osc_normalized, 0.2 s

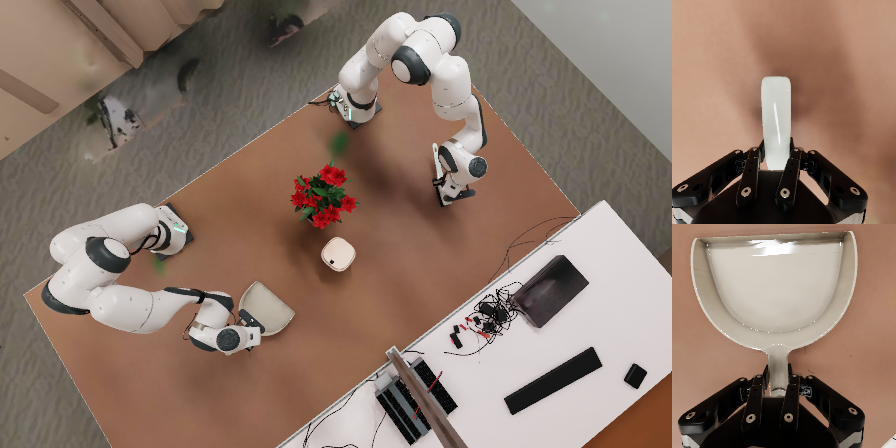R 536 -484 67, 5 -20 -98, 97 25 0, 33. L 503 602 41, -11 4 -99, -37 -93 0, 39. Camera 542 -7 1472, -11 8 -99, 58 81 0

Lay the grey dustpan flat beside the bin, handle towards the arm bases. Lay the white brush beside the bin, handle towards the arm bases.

[0.001, -0.001, 0.082, 0.000, 0.000, 0.000, 0.99, -0.006, -0.001, 0.089, 0.000, 0.000, 0.000, 1.00]
